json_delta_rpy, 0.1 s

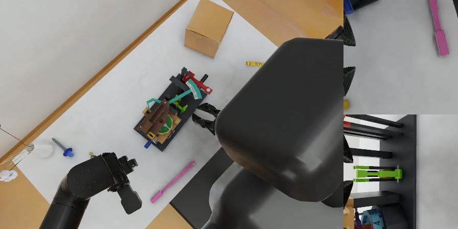R 216 -88 140, 78 9 -62, -12 99 -1, 26. L 243 250 148, 1 0 -100, 26 97 0, 31. Camera 140 119 1049, 14 -14 -98, -70 -71 0

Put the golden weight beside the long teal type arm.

{"right": {"grip": 0.27}, "left": {"grip": 0.32}}
